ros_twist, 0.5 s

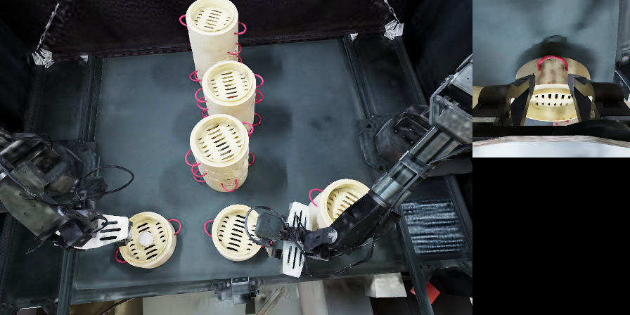R -220 -79 57, 16 48 -86, -95 32 0, 37. L -194 286 81, 0 -7 -100, -1 100 -7, 50. Camera -290 -3 778, 37 -2 -93, -8 -100 -2

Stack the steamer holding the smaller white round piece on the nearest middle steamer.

right_twist: {linear: {x: 0.001, y: 0.002, z: -0.011}, angular: {x: -0.01, y: 0.01, z: 0.00}}
right_gripper: {position: 0.061}
left_twist: {linear: {x: 0.000, y: 0.000, z: -0.016}, angular: {x: 0.00, y: -0.01, z: 0.00}}
left_gripper: {position: 0.032}
